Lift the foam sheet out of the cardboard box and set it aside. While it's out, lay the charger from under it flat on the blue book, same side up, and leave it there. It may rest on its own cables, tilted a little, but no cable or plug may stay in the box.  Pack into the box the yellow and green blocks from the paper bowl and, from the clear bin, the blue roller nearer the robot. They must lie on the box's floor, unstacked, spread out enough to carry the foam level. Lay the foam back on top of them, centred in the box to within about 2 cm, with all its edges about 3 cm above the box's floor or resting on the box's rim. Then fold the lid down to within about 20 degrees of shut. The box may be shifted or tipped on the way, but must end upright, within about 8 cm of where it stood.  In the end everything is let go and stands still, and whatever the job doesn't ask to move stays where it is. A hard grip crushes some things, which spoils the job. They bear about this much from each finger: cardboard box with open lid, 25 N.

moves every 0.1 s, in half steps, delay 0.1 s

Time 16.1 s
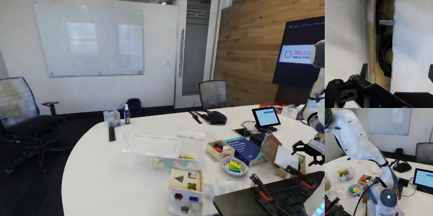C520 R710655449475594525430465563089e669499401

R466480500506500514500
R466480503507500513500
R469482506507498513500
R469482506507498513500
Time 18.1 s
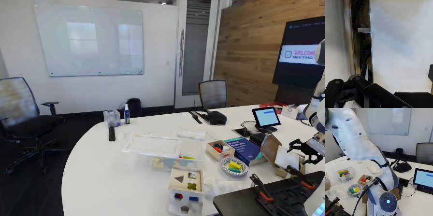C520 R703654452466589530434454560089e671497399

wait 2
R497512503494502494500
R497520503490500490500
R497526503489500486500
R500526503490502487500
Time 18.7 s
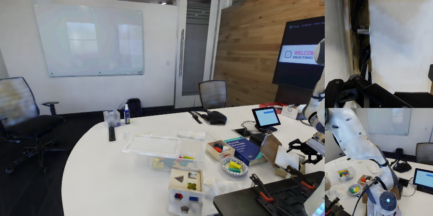C520 R702654452467590528433456560089e670497400

R501532501489502486500
R507536499489502486500
R510538498487502485500
R510542498487502485500
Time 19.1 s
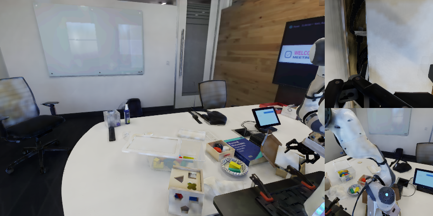C520 R701655452471592525431461561089e667498402

R510538501489502486500
R511532503490502487500
R516528504493502490500
R517524506494502492500
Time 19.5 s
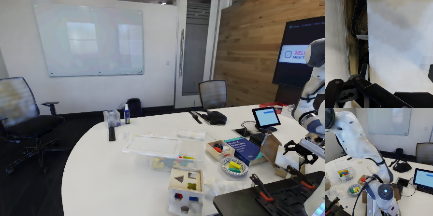C520 R700657451473594522430466562089e665499403

R518522504496502493500
R518522507497504494500
R514522508497502494500
R510518507
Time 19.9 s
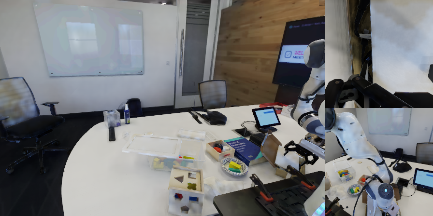C520 R702659451475595520429468563089e665500404

R506512506
R501504504
hold
hold
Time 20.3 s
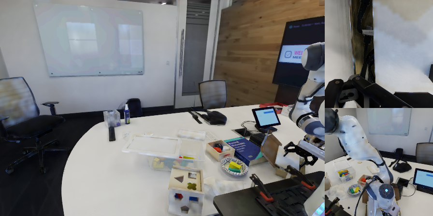C520 R703660452477595520429470564089e665502405

hold
hold
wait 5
R492492503511500514500
R489488509523500525500
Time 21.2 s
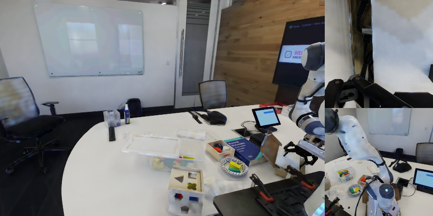C520 R703660452477595520429470564089e666502404

R483484514533500535500
R482482521539500541500
R479484524536500535500
R475490529534500531500
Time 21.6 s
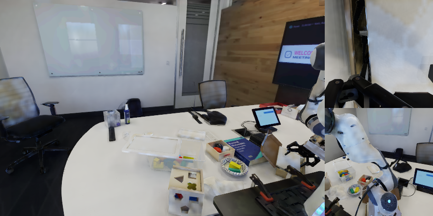C520 R702658452464589529435454560089e672502401

R471496530531500528500
R466498534531500528500
R468502533526500522500
R471508530519500515500
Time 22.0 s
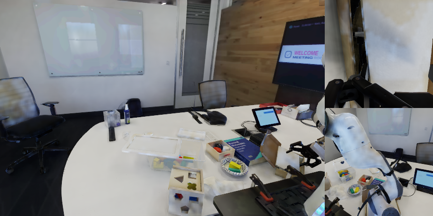C520 R702656453454580539442440555089e679502397

R473510527514500508500
R473512527511498506500
R473512527511498506500
R473512524511498506500
